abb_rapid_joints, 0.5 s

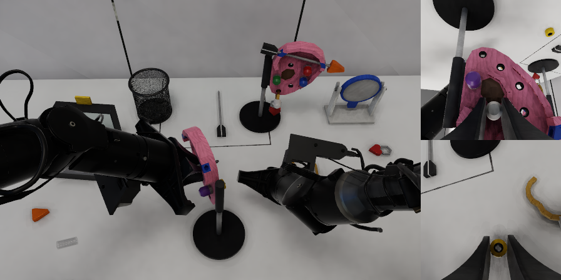R joints 39 113 -46 74 -21 -29, 366 -121 36, 64 5 -77, -15 -97 -19, 16. L joints -29 92 -54 -55 28 -101, 304 26 167, 30 -64 -71, 91 42 0, 15. Camera 2 0 623, 62 0 -78, -1 -100 -1
T_ROB_R: MoveAbsJ [39.1,112.9,-45.8,74.0,-21.5,-28.5], vmax, fine, tool0;
T_ROB_R: g_MoveTo 16.0;
T_ROB_L: MoveAbsJ [-29.1,92.1,-54.3,-55.4,28.3,-101.4], vmax, fine, tool0;
T_ROB_L: g_MoveTo 15.2;

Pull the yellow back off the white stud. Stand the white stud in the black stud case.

T_ROB_R: MoveAbsJ [42.4,117.4,-43.1,69.5,-33.7,-28.1], vmax, fine, tool0;
T_ROB_R: g_MoveTo 0.0;
T_ROB_L: g_MoveTo 0.0;
